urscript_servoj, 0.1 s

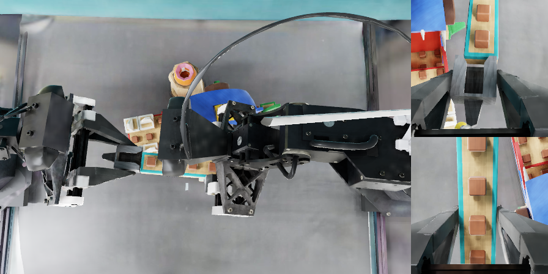R joints -5 0 4 12 65 -3, -4 -35 242, -15 38 -91, 98 -4 -18, 31. L joints 7 -30 43 -25 13 18, 8 102 254, -10 -79 -60, -98 -2 19, 36. Camera -13 -23 721, 12 0 -99, 2 -100 0
servoj([-0.0842, 0.0051, 0.0614, 0.2093, 1.1324, -0.0584]) # right
rq_move(135) # right
servoj([0.1197, -0.5218, 0.7545, -0.4395, 0.2185, 0.3115]) # left
rq_move(115) # left

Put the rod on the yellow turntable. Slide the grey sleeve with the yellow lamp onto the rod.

rq_move(255) # right
servoj([0.1131, -0.5148, 0.7509, -0.4552, 0.2151, 0.3239]) # left
rq_move(255) # left
